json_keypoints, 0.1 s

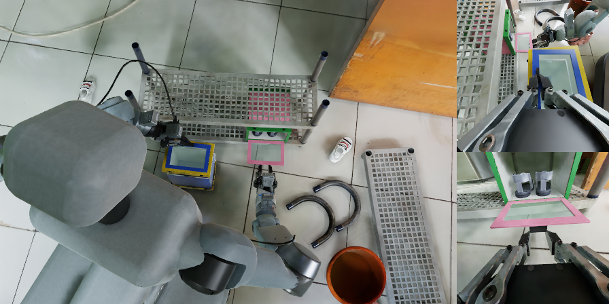R 428 -194 25, 83 37 -41, 41 -91 0, 30. L 306 63 250, 23 -63 -74, -94 -35 0, 5. Camera 1 -248 1521, 26 13 -96, 46 -89 0
{"right": {"points": [328.4, -238.7, 73.8, 418.1, -171.3, 24.6, 438.5, -216.9, 24.6]}, "left": {"points": [278.6, 138.1, 339.4, 294.8, 58.5, 250.2, 318.1, 67.3, 250.1]}}

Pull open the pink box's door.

{"right": {"points": [328.4, -238.4, 73.8, 418.7, -172.3, 24.6, 438.0, -215.5, 24.6]}, "left": {"points": [278.2, 137.5, 332.6, 296.5, 58.7, 243.4, 315.3, 65.7, 243.4]}}
